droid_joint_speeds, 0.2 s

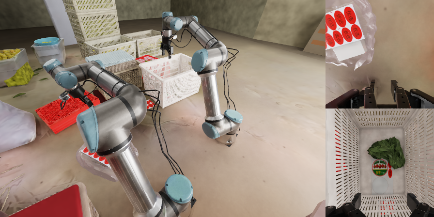R joints 69 -60 42 -72 -90 -97, 684 -418 389, 0 0 -100, -97 24 0, 87. L joints 86 -60 61 -87 -107 85, 689 297 267, -8 -29 -95, 100 1 -9, 34. Camera -111 530 846, 51 -58 -64, -75 -66 1

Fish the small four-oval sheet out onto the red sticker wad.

[0.00, 0.00, 0.00, 0.00, 0.00, 0.00, 0.00, -0.49, 0.12, 0.11, -0.36, 0.18, -0.38, 0.61]
